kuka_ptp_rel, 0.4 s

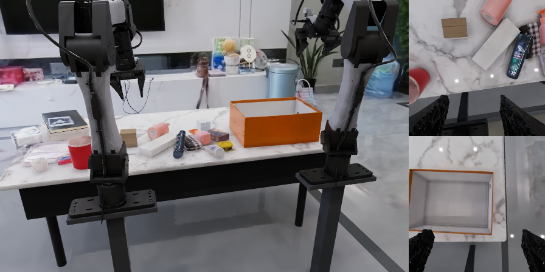R joints -14 76 100 -83 -7 -12, 277 -355 313, 51 1 -86, -1 -100 -1, 94. L joints -13 83 86 -82 3 -7, 269 243 211, 17 -10 -98, -12 -99 8, 57. Camera -694 234 456, 90 -20 -38, -22 -97 -1

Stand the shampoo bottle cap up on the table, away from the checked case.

L: PTP_REL {A1 -12.80, A2 10.31, A3 -4.50, A4 8.70, A5 2.38, A6 -6.83}
L: GRIP(55.9)
